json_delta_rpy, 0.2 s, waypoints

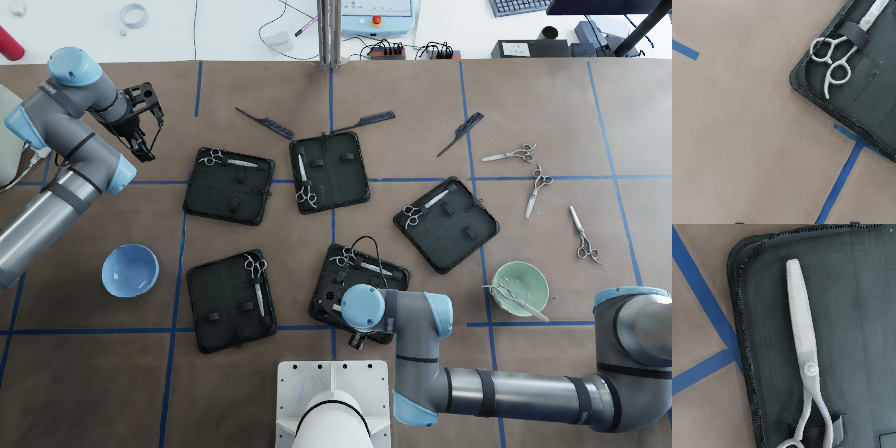R 209 -88 28, -3 -12 -99, 87 -48 4, 69. L 654 467 111, 0 0 -100, -90 -43 0, 72. Camera 149 1 1041, 29 -1 -96, -3 -100 1

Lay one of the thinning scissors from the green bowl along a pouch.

{"right": {"position": {"x": 0.1, "y": 0.7, "z": 5.6}, "rotation": {"roll": 0.0, "pitch": 0.0, "yaw": -0.1}, "grip": 0.77}}
